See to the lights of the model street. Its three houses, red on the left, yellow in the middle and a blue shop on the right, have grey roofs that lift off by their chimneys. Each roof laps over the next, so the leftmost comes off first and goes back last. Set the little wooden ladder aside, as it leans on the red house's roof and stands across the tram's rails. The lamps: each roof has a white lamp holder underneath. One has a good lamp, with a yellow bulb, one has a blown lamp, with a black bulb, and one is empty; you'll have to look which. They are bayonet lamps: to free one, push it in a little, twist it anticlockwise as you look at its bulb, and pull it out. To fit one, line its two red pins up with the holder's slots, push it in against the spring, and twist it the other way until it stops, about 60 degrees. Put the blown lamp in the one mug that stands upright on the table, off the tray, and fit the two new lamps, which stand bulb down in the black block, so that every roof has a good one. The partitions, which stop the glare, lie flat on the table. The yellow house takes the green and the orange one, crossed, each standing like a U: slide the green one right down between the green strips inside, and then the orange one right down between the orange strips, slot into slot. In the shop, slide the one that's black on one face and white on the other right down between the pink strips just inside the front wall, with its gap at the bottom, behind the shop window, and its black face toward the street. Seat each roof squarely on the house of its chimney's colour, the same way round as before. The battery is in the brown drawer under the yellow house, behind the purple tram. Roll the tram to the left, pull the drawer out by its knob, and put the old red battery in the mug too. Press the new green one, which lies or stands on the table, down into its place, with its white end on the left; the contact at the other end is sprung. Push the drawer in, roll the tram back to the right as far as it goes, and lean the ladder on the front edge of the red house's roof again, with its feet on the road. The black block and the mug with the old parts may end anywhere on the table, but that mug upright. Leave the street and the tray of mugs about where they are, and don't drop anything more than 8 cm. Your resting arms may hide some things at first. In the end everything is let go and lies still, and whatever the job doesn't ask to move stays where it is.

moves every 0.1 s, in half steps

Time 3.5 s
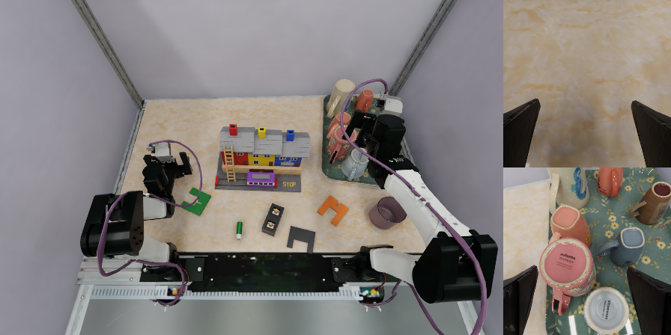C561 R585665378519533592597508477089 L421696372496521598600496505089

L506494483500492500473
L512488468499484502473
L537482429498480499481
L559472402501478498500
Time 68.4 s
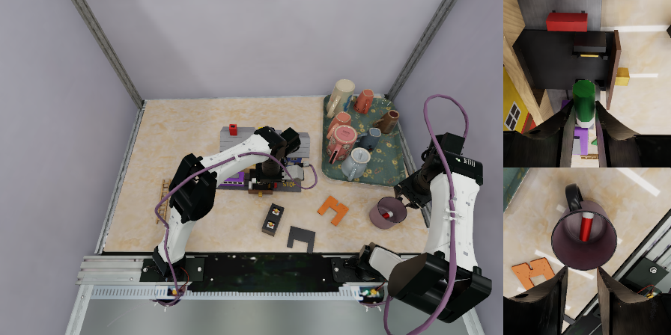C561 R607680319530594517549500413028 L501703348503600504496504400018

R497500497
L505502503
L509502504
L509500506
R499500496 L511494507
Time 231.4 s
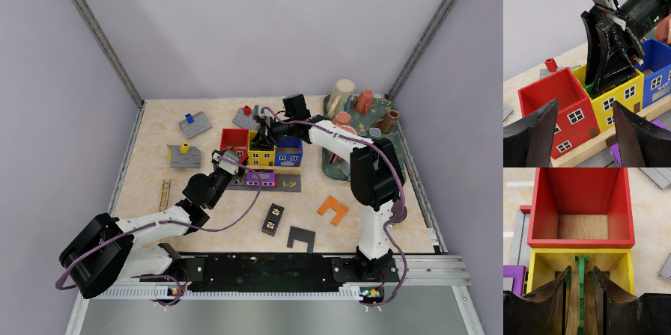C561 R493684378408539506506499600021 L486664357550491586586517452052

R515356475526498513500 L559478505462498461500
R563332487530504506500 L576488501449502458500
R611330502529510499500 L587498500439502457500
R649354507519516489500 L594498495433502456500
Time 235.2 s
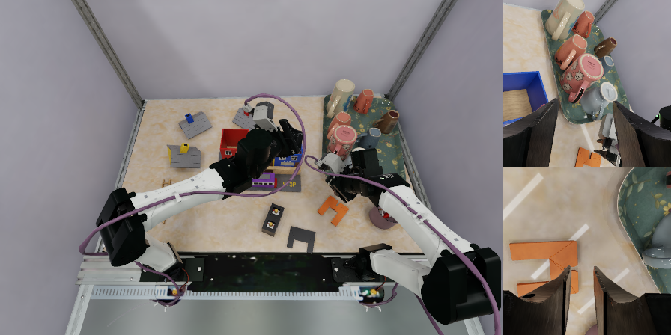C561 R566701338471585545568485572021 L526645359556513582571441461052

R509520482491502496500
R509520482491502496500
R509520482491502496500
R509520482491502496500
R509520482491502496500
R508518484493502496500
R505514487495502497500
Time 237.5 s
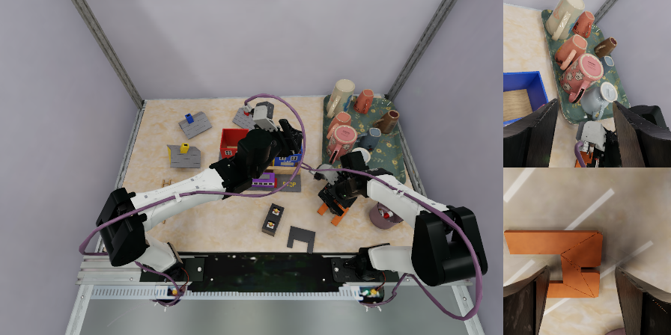C561 R568716330477595521568500574065 L526645359556513582571441461052

R500512494492500498500
R500510494
R500510494
R500510494
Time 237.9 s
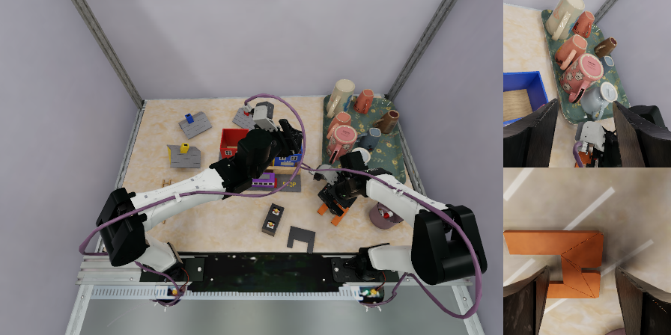C561 R568716330478595520568500574065 L526645359556513582571441461052

R500510494
R500510494
R500510494
R500510494
R500510494
R500510494
R500510494
R500510494
R500510494
R500510494494500500460
R500510494494500500460
R498510491494500500460
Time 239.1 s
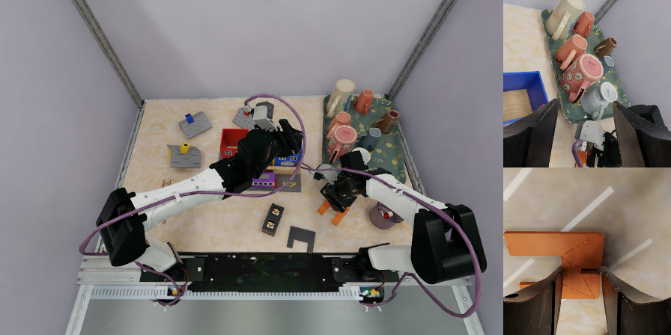C561 R568716331479595521568499573037 L526645359556513582571441461052

R498510491493500502464
R498510491493500502463
R498510491493500502463
R499510489493498502490
R498510491493498502490
R499510489493498502490
R497510489493498502490
R496486501505498503490
R493462511517500506490
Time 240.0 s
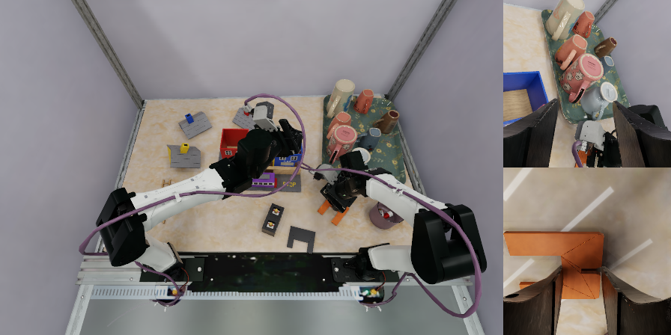C561 R568716331479595521568499573037 L526645359556513582571441461052

R490426514534498513490
R485392517547496518490
R498352514540504535490
R512332511525508548490
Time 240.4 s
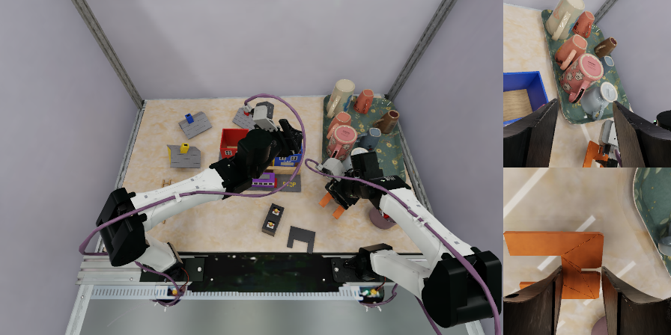C561 R567703333473588540568488572037 L526645359556513582571441461052

R533324517502534565490
R539320526491550576490
R523332537492562587490
R508344548495570592490
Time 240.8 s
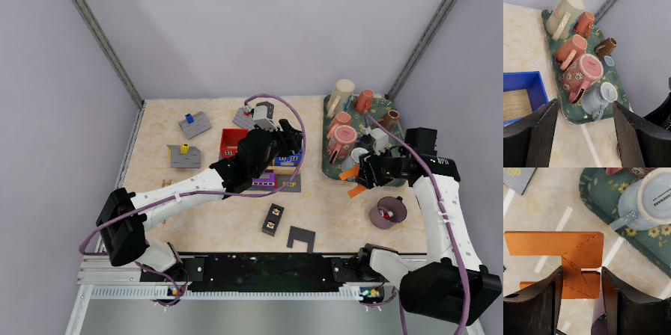C561 R579675340462575554589513544037 L526645359556513582571441461052

R455358579503564594490
R415362612511558594490
R378398621506550588490
R359426621501546585490
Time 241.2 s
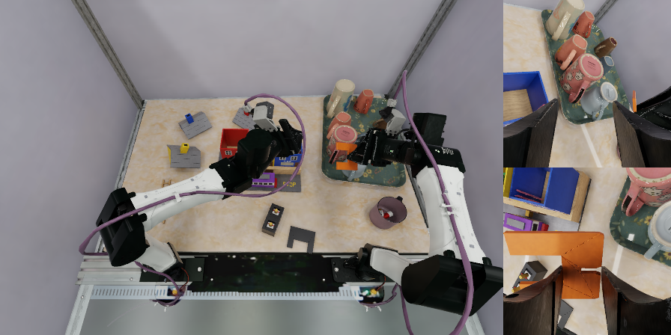C561 R571664350455562564588544519037 L526645359556513582571441461052

R355438599499536574490
R359450581498528565490
R389456562502520550490
R417458549507514537490
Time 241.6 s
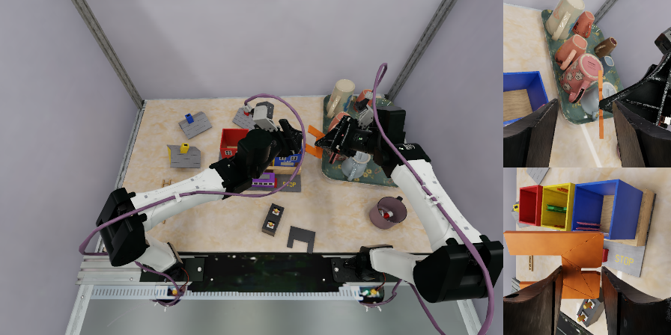C561 R545661360443551565570571505037 L526645359556513582571441461052

R454466536509510523490
R471474525509506513490
R484484514505502505490
R490496506501500502490
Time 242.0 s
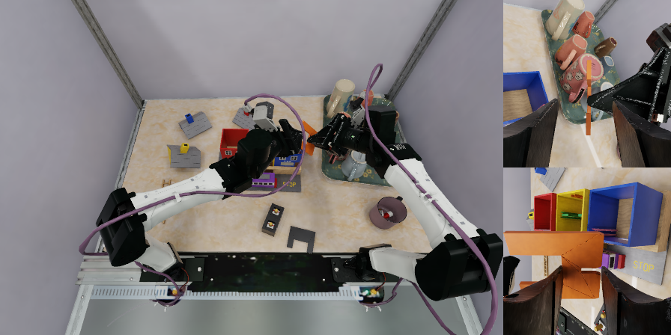C561 R541660362442548566565576502037 L526645359556513582571441461052

R497496505
R498492506
R498492506
R498492506
R498492506
R498492506
R498492506
R498492506
R498492506
R498492506
R498492506
R498492506
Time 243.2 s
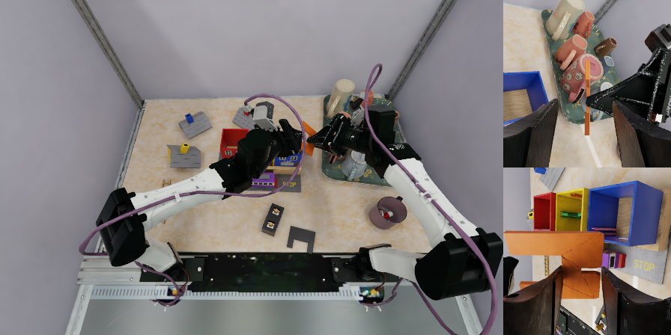C561 R540660362442548566565576501037 L526645359556513582571441461052

R498492506
R498492506
R499494504
R498494501
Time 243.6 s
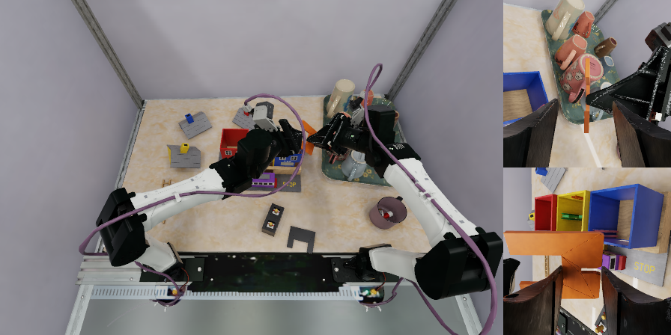C561 R540660362442548566565576502037 L526645359556513582571441461052

R498494501
R498496499
R500498500 L512476511505502495478
R501498498500500500490 L525452523509504488478
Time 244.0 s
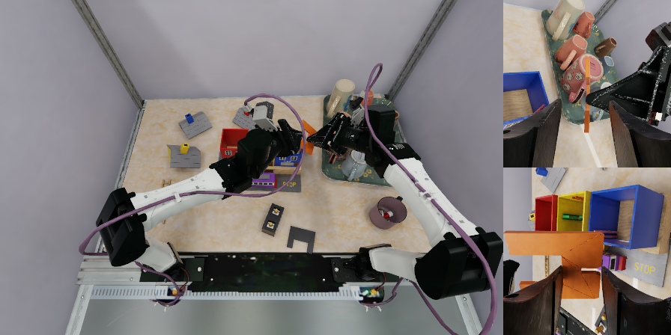C561 R540660363442547566565576502037 L526645359556513582571441461038

L534450536512504487484
L546452545512506487500
L548480545508504492500
L547504543
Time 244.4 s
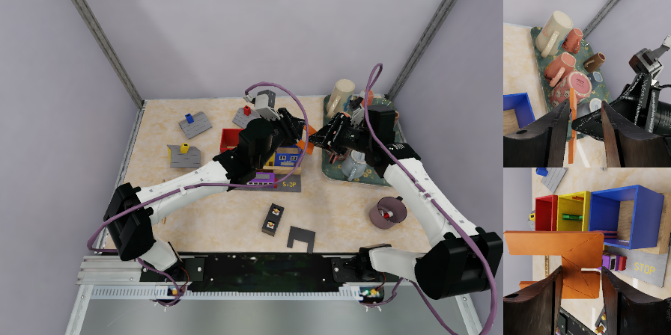C561 R540660363442547566565576502037 L529638365557506582567439458030

L539510535
L533502531
L522524520498502506500
L516552510493502513500
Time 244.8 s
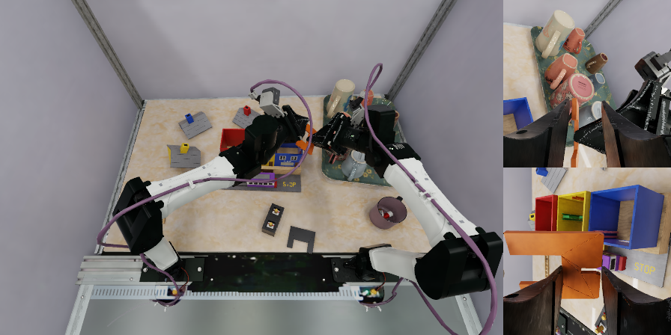C561 R540660363442547566565576502037 L531640368557507582567439459030

L513552505493504513500
L513550505493504513500
L513546505495504511500
L513546505495502511500
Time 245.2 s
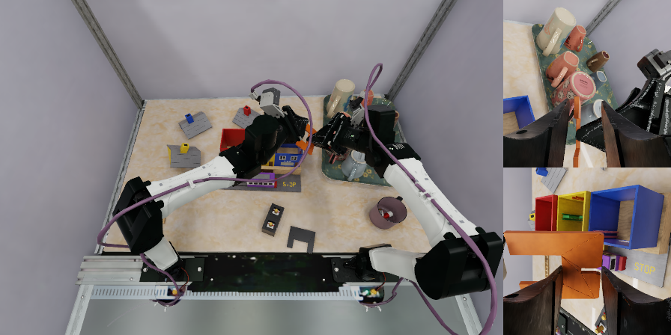C561 R540660362442548566565576502037 L531641368557508582568439459030

L515544506495502511500
L513544505495502511500
L513544505495502511500
L513542505495502511500
L515542506496502509500
L515542506496502509500
L515542506496502509500
L515540506496502509500
L515540506496502509500
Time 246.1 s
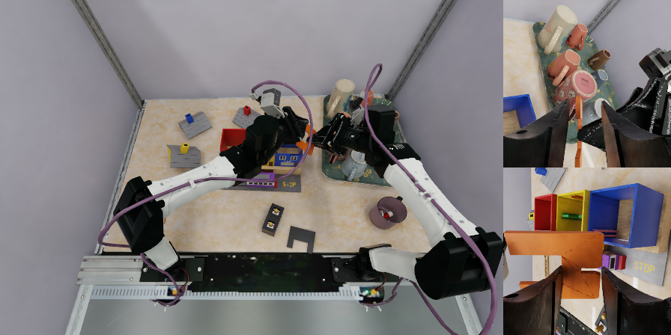C561 R540660362442548566565576502037 L532643368557510582569440459030

L513536505496502509500
L510524503498502508500
L508518502
L508516502
L508516502
L508516502
L508516502
L508516502
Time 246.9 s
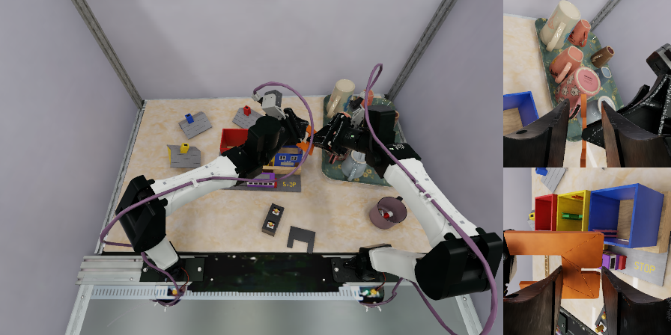C561 R540660362442548566565576502037 L532645368557511582569440460030

L508516502
L508512502
L504504499
L502496499
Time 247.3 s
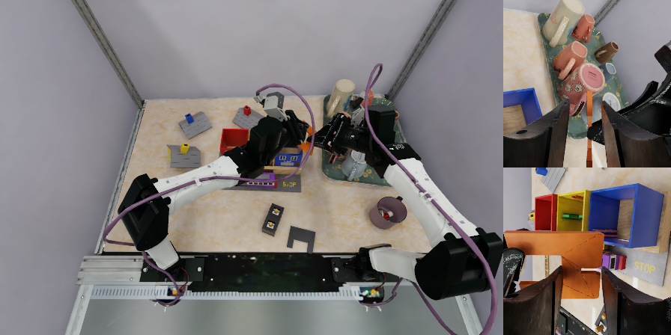C561 R540660362442548566565576502037 L533647369557514581571442460030

L502492499
L502492499
L502492499
L502492499
L502492499
L502492499
L502492499
L502492499
L502492499501500498470
L502492501501500498470
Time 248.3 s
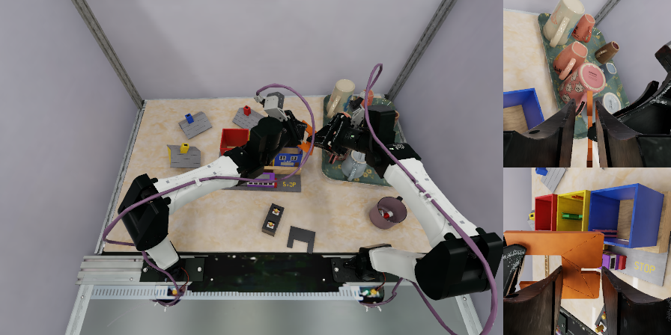C561 R540660362442548566565576502037 L533647368558513581570442459012

L502492501501500498482
L497498505
L497498503
L497498505
L497498503
L497498503
L497498505
L497498505
L497498503
L497498503
L497498505
L497498505
L497498503
L497498503
L497498505
L497498503
L497498505
R499500502500500500515 L497498503
R498500501500500500515 L497498505
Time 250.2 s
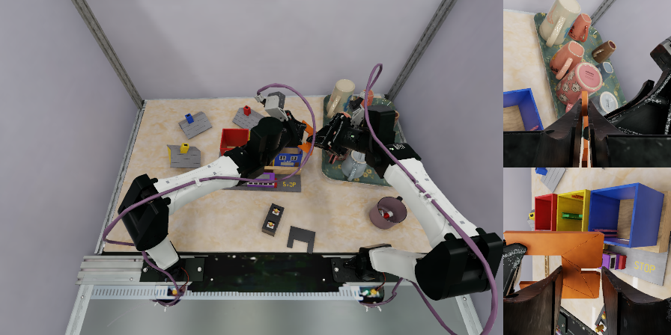C561 R540660362442548566565576502043 L533647368558513580570442459005

R498500501500500500515 L497498503
L497498503
L497496503
L497496505
L497496505
R500500500 L497496505
R500502500 L497496505
R507488487502498501500 L497496505
R515472475506494502500 L497496505
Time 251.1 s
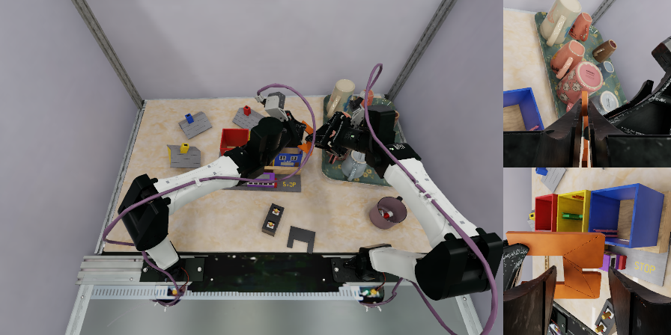C561 R540659362442547566565576503051 L533647368558513580570442459005

R528450464510494501500 L495502505500496500496
R536432456515494498500 L493506504499496504496
R542452459507510496500 L472502520498486516496
R537486460500524494500 L450496535497474526496
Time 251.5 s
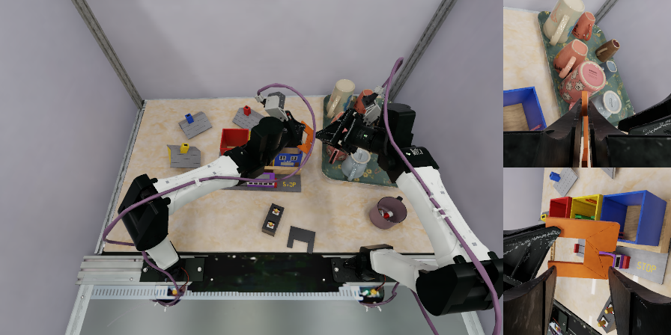C561 R545649358442541571564576509051 L532647369556516581573444461005

R507512489499538496500 L408496553494460548496
R482526520504550499500 L373508566491452568496
R450566535497546497500 L349526566485448581496
R441590543491544494500 L338542559482450586496
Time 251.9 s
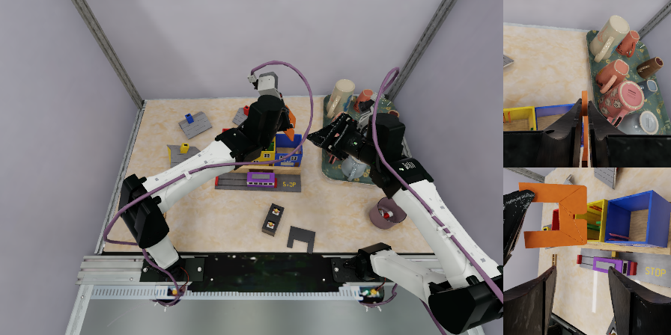C561 R537650356452539579566575503051 L518641379533526591590462478005

R457584538489538493500 L350560544479456579496
R470574529490532491500 L365566533480462571496
R485554519494526492500 L412566523483474549496
R491540512498522493500 L452560517486484531496
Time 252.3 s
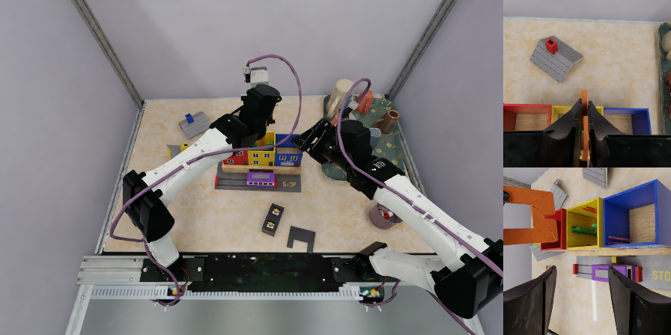C561 R529657359460543581568573495051 L502648385509539592599489495005

R494540507495516495500 L481548510489492518496
R499544504493512494500 L492536506493496511496
R509554498488508491500 L496538499492500508496
R515562491485506488500 L498544491490504508496
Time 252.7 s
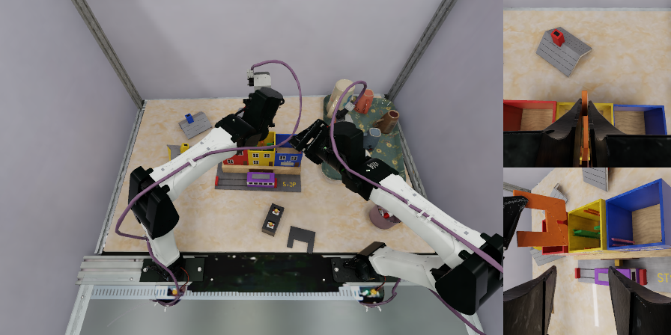C561 R527657359463542583568573493051 L501653386506543590600494496005

R515558491485506488500 L498542491490504506496
R515558489487506488500 L498540491490504506496
R515556491487506488500 L496538493490502506496
R513554491487506488500 L495534495492502506496
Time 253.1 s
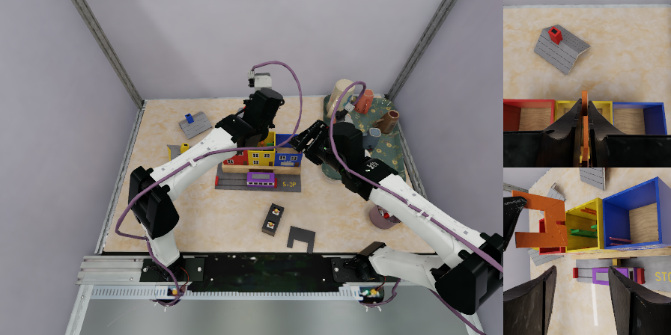C561 R528658359463543582568573492051 L502654385507544590600494495005

R513550491488504491500 L493532494492500506496
R513550491488504491500 L493532494492500506496
R512550493488504491500 L493532494492500506496
R512550493488504491500 L493532496492500506496
R512550493488504491500 L493530496493500504496
R512550493488504491500 L493530496495500505496
R512550493488504491500 L493528494495500505496
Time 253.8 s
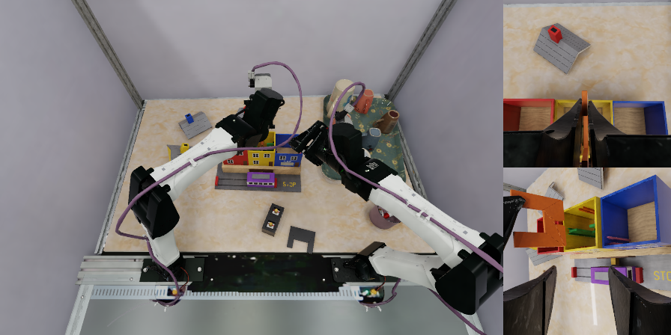C561 R528660359464545582569572491051 L502654385507544589600494495005

R512544493490504491500 L493528496495500505496
R509530496491504494500 L493528496495500505496
R507512498497504495500 L493528496495500505496
R504502501 L493528496495500505496
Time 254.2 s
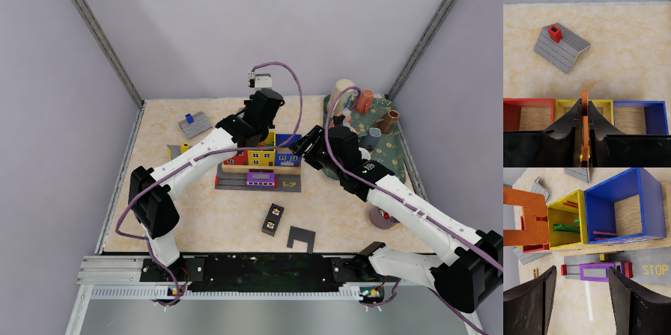C561 R529665358466549580571569487051 L502654385507544589600494495005

L493528496495500505496
L493528496495500505496
L495522497495500503496
L496512499
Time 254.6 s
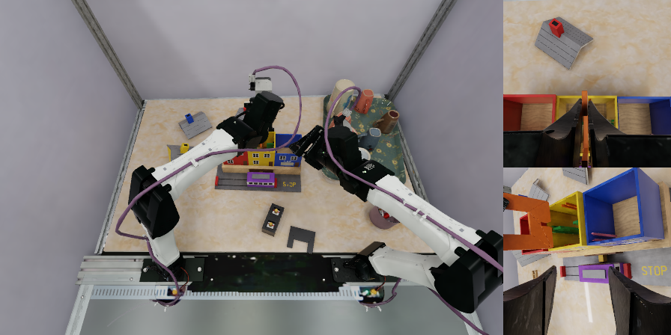C561 R529665358467549581571569487051 L501657385507546588600496494005

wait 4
L499500502
L501500504
L501498504
L503498505
L503498503
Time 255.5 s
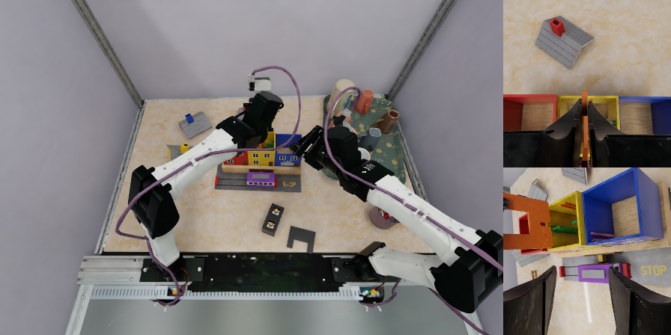C561 R529665358468550581572568487051 L501658385507547588600496495005

L503498503
L503496503
L503496503
L503496503
L503496503
L503496503
L503496503
L503496503
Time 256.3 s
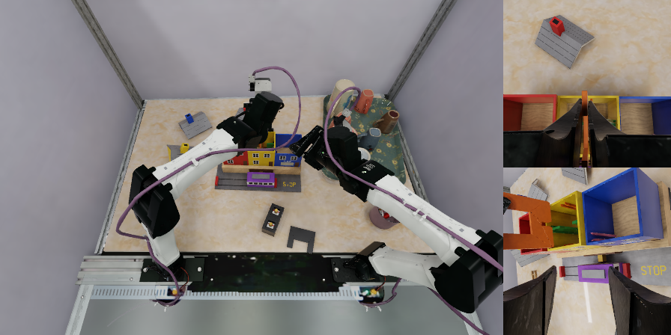C561 R529665358468550581572568487051 L501659385506547588600497495005

L503494503
L501492502
L501490502
L501488502
L501488502
L501488502
L501488502
L502488501
L502488501
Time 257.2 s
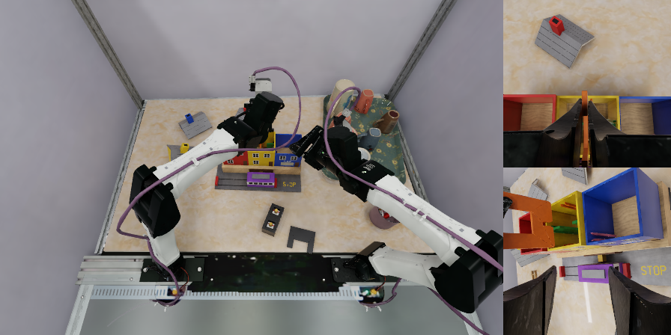C561 R529665358468550581572568487051 L501659385506547588600497494005

L502490501
L502492501
L502492501
L500492500
L500494500
L500494500
L500494500
L500494500
L500494500
L500494500
L500494500
L502502501500500500496
L501510502498500501496
L503522503497500503496
L505534505495500505496
L507546506492500508496
L507552506492500508496
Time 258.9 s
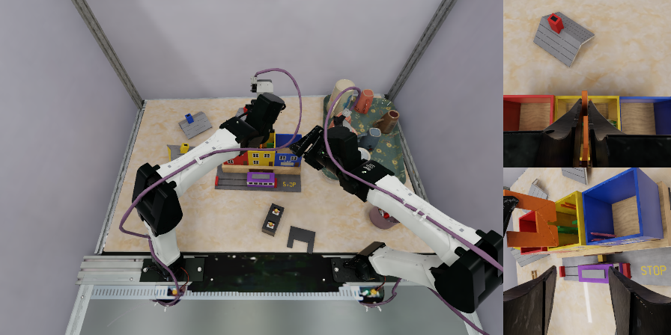C561 R529665358468550581572568487051 L502662386506549587600498494005

L507552506492500508496
L505546505492500508496
L503538503494500507496
L503532503495500505496
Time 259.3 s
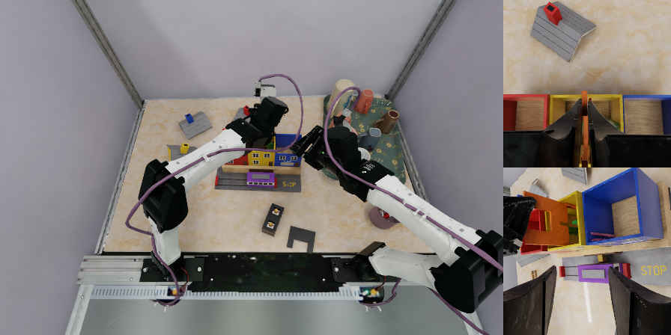C561 R529665358468550581572568487051 L503668387504552585600501494005

L501520502
L499514502
L499512502
L499510502
L499510502
L500510500
L499510502
L499510502
L499510502
L499510502
L500510500
L500510500
L499510502
L504482507511500490496
L509452513524498479496
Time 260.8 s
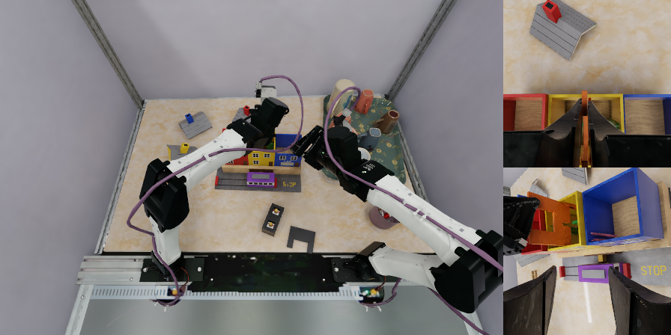C561 R529665358468549581572568487051 L503669387504553585600502494005

L508468510526498478496
L506480510527498476496
L509516513521498483496
L512550516513498489496
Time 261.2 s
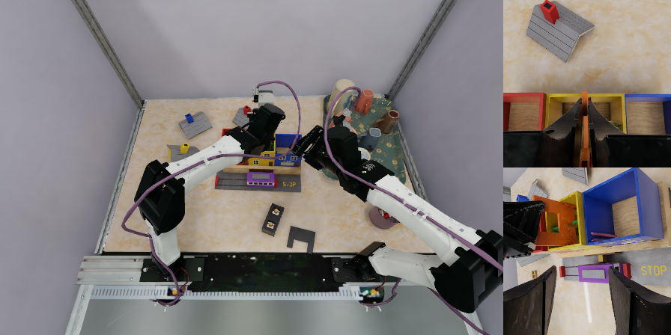C561 R529665358468549581572569487051 L503672386506549587600499494005

L512556516510498492496
L513558514508498492496
L511558513506498493496
L510556511506498493496
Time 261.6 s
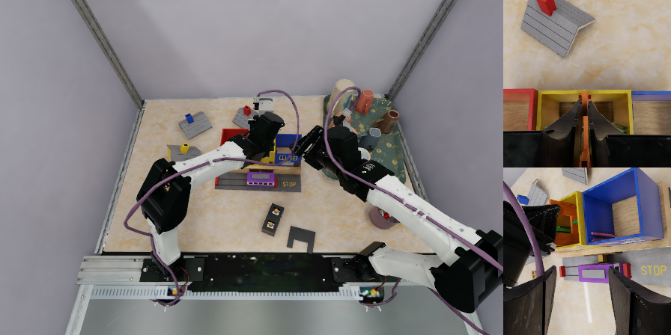C561 R529665358468549581572569487051 L503680386506548587600499494005

L508546510503498495496
L506542508503498495496
L501540502501500498496
L497544497496500501496
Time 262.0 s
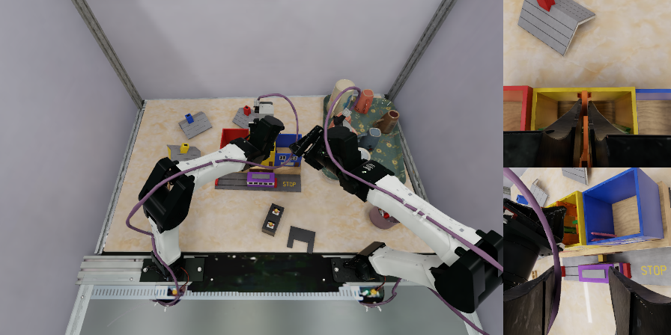C561 R529665358468549581572569487051 L503683386506548588600499494005

L496540499
L496534499
L496530499
L496530499
L496530499
L497530497
L497530497
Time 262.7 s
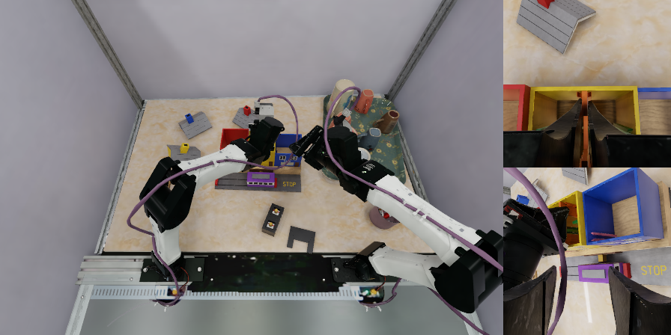C561 R529665358468549581572569487051 L503685386505549587600500494005

L496528499
L496520499
L496516499
L497516497
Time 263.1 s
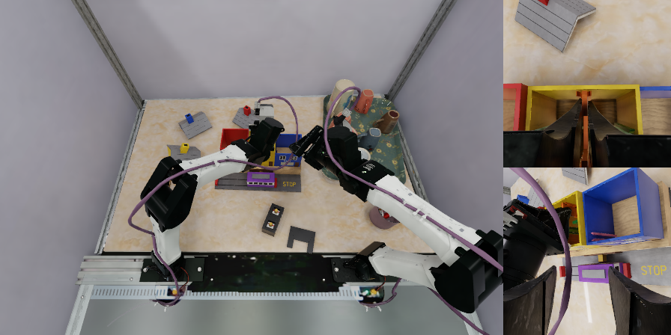C561 R529665358468549581572569487051 L503686386506549587600500494005

L497516497
L496516499
L496514499
L497512497
L497512497
L497512497
L496512499
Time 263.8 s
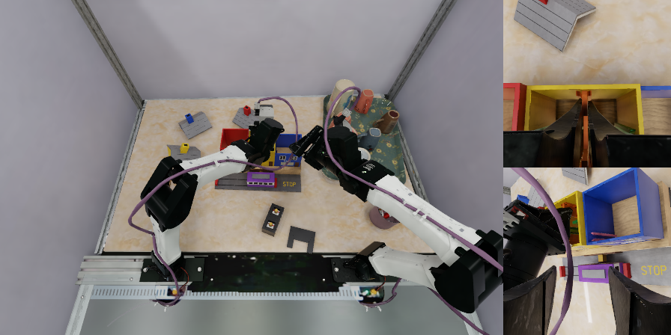C561 R529665358468549581572569487051 L503686386506549587600500493005

L496512499
L497510497
L497510497
L497510497
L496508499
L496508499
L496508499
L497508497
L496508499
L496508499
L496508499
L497508497
L497508497
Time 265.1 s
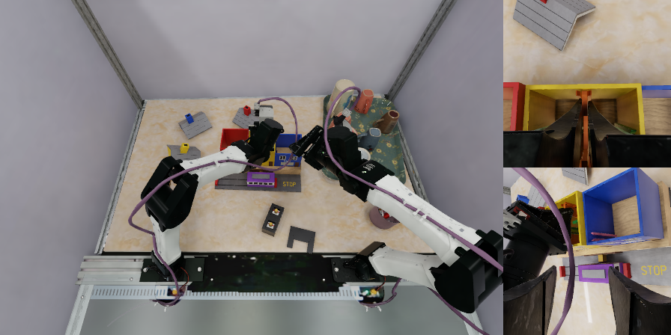C561 R529665358468549581572569487051 L503687386506549587600500494005

L496506499
L496506499
L497506497
L497506497
L497504497
L497504497
L497506497
L496504499
R495510488494496500496 L497506497499498502514
R490518477487494501500 L497506497499498502512
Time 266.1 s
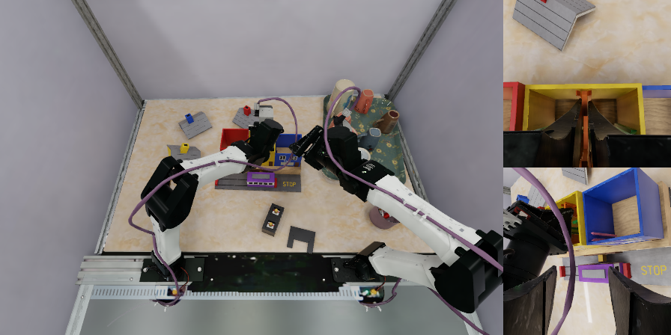C561 R529665358468550580572568487049 L503687386506549587600499494008

R472530447475486502500 L497504497499498502511
R456540423464480503500 L497504497
R444542399456476503500 L495468497505498495500
R441542384450476502500 L493432496511498490500
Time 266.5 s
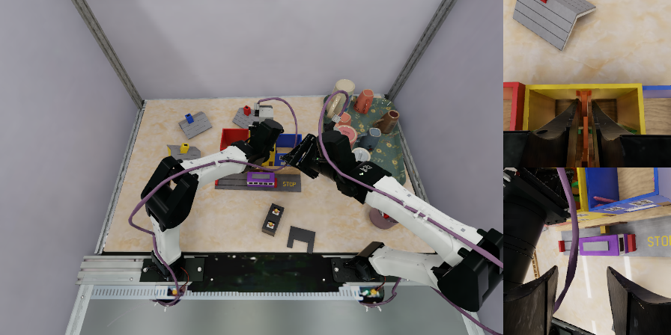C561 R523668350461558572572568485048 L503687386506549587600499494011

R451552372446478494500 L493396488514502485500
R463562362443478489500 L493362480518508480500
R478574360442480483500 L517320465515534475500
R489580357441482479500 L544300449508560475500
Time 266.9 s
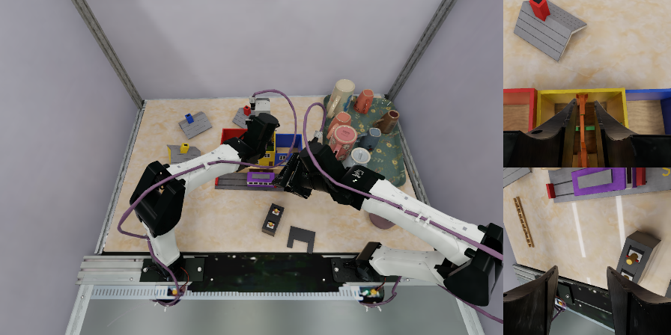C561 R514673331453572551576563482048 L503677386512545589599492491016

R508594356443486473500 L570326421493590486500
R521610355444486469500 L587352403485614494500
R533618364449488466500 L581372372484626498500
R544628371452490463500 L566382350484630500500
